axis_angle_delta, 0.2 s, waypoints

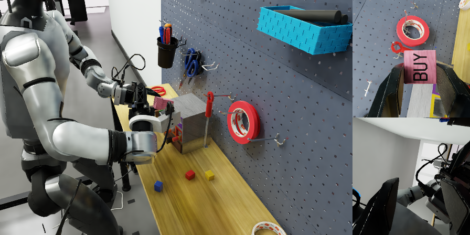R 226 -81 271, 14 92 36, 11 35 -93, 47. L 270 -21 206, 79 -61 -4, -27 -30 -91, 34. Camera 162 -711 605, 20 81 -55, 97 -24 0

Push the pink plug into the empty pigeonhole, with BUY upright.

right position: -0.1 -0.2 0.0; rotation: -0.74 0.31 -0.60 1.0; gripper: 4.7
left position: 0.4 0.1 -3.5; rotation: 0.70 -0.45 0.56 13.4; gripper: 2.1
